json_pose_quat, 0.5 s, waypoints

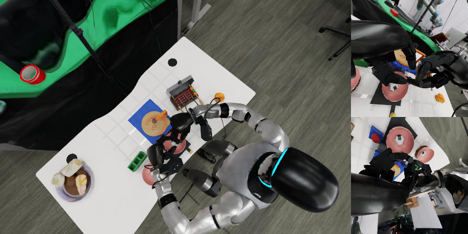R 280 56 206, -30 50 -81, 41 84 36, 12, tips -8 78 126, 2 100 124, -44 51 62. L 300 86 201, -25 -80 -55, -82 48 -32, 31, tips -15 -67 126, -14 -107 125, -52 -48 59. Camera 248 129 950, 15 -19 -97, -80 -61 0
{"right": {"position": [0.280, 0.056, 0.206], "rotation": [0.203, -0.172, -0.937, -0.227], "gripper": 0.012, "thumb": [-0.008, 0.078, 0.126], "index": [0.002, 0.100, 0.124], "middle": [-0.044, 0.051, 0.062]}, "left": {"position": [0.300, 0.086, 0.201], "rotation": [0.317, 0.372, -0.799, 0.350], "gripper": 0.031, "thumb": [-0.015, -0.067, 0.126], "index": [-0.014, -0.107, 0.125], "middle": [-0.052, -0.048, 0.059]}}

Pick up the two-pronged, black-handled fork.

{"right": {"position": [0.281, 0.056, 0.206], "rotation": [0.203, -0.175, -0.936, -0.228], "gripper": 0.000, "index": [0.002, 0.101, 0.124]}, "left": {"position": [0.289, 0.063, 0.177], "rotation": [0.320, 0.375, -0.801, 0.340], "gripper": 0.000, "thumb": [-0.015, -0.071, 0.126], "index": [-0.013, -0.104, 0.124]}}
